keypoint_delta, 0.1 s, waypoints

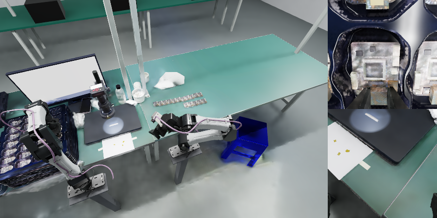R -56 822 523, -72 58 39, 47 0 88, 88. L -633 850 481, -5 100 -6, -38 4 92, 13. Camera 1021, 0 78 62, 100 0 0

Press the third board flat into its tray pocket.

R501501501498499494501500502 L501500500495500507501500494
